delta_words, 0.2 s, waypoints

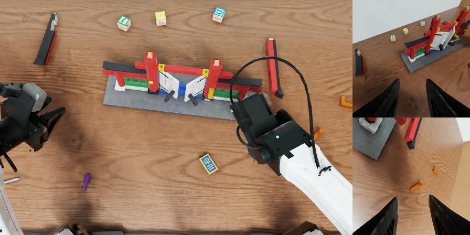R 259 745 245, 46 75 48, 68 -64 35, 44. L -254 665 260, 51 50 70, 80 0 -59, 41. Camera 885, 1 94 33, 100 -1 0

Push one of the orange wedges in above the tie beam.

R right 53 up 1 away 3 tipnear 7 cw 22 tipleft 19 open 1 L right 0 tipaway 0 close 1
